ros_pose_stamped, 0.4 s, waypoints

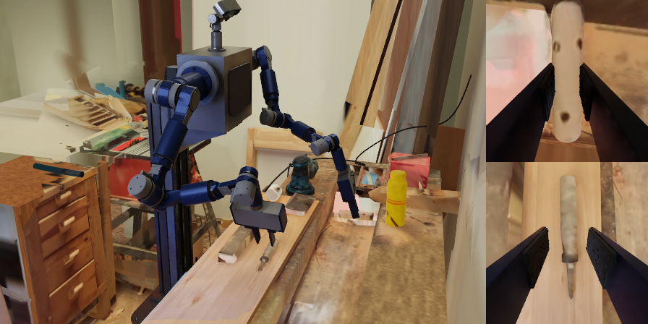R 379 -382 139, 2 47 -88, 100 -1 1, 40. L 594 75 58, 33 5 -94, 14 -99 0, 22. Base. Camera 786 -1658 884, -33 88 -34, 94 35 0
right_pose: {position: {x: 0.3788, y: -0.3816, z: 0.1392}, orientation: {x: -0.690, y: -0.682, z: -0.176, w: 0.166}}
right_gripper: {position: 0.0397}
left_pose: {position: {x: 0.5939, y: 0.0752, z: 0.0576}, orientation: {x: -0.983, y: -0.071, z: -0.168, w: 0.013}}
left_gripper: {position: 0.0217}
base: {forward: 0.0000, left: 0.0000, turn_left: 0.000}

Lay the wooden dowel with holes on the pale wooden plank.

right_pose: {position: {x: 0.3789, y: -0.3815, z: 0.1390}, orientation: {x: -0.690, y: -0.682, z: -0.176, w: 0.166}}
right_gripper: {position: 0.0404}
left_pose: {position: {x: 0.5560, y: 0.0572, z: 0.1270}, orientation: {x: -0.984, y: 0.042, z: -0.174, w: -0.003}}
left_gripper: {position: 0.0000}
base: {forward: -0.0001, left: 0.0000, turn_left: 0.000}
